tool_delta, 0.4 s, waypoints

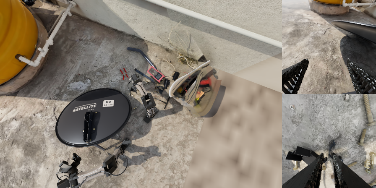R -52 1270 311, -9 99 10, 77 1 64, 25. L -583 1004 -364, -59 55 59, 69 -4 72, 94. Camera 1301, 0 99 17, 100 0 0

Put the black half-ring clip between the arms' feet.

R497504519500502499501 L500500500500500500500
